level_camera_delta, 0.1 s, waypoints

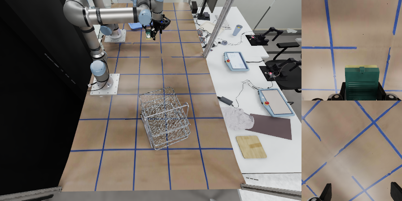R 52 669 980, 4 99 13, -63 13 -77, 88. L -27 747 1172, 0 94 -34, 100 0 2, 45. Camera 1005, -1 87 49, 100 1 0

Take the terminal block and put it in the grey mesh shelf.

R462520574517554513500 L500500500499500500460
